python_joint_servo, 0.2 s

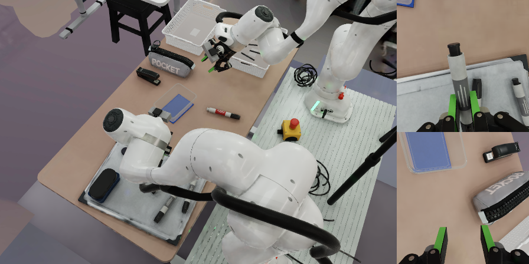R joints 15 -14 13 -151 -15 170 -27, 480 -151 138, 53 17 -83, 82 -35 45, 48. L joints -34 -11 27 -136 -19 121 90, 434 280 113, -15 -33 -93, -98 -6 18, 19. Camera 50 710 1151, 26 -46 -85, -87 -49 0
right.servo_j([0.270, -0.239, 0.231, -2.627, -0.267, 2.962, -0.465])
right.gripper.move(0.048)
left.servo_j([-0.587, -0.184, 0.463, -2.380, -0.325, 2.106, 1.565])
left.gripper.move(0.019)

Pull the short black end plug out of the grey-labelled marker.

right.servo_j([0.259, -0.190, 0.303, -2.500, -0.466, 2.883, -0.616])
right.gripper.move(0.036)
left.servo_j([-0.628, -0.100, 0.468, -2.315, -0.588, 2.014, 1.501])
left.gripper.move(0.000)
